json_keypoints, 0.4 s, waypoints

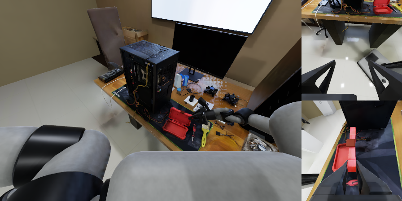R 443 -184 92, 23 80 -55, 84 -44 -30, 21. L 200 397 87, 63 -48 -61, -61 -80 0, 89. Base. Camera 62 61 634, 70 0 -72, 0 -100 0
{"right": {"points": [416.1, -280.6, 157.9, 426.1, -175.1, 98.1, 460.5, -193.2, 85.7]}, "left": {"points": [124.7, 454.3, 160.8, 167.2, 353.4, 87.4, 233.3, 440.0, 87.5]}, "base": [0.0, 0.0, 0.000]}

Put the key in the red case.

{"right": {"points": [417.2, -280.8, 159.4, 419.0, -170.8, 102.8, 469.9, -197.6, 84.5]}, "left": {"points": [124.7, 454.3, 160.8, 166.9, 353.1, 87.4, 233.6, 440.5, 87.6]}}
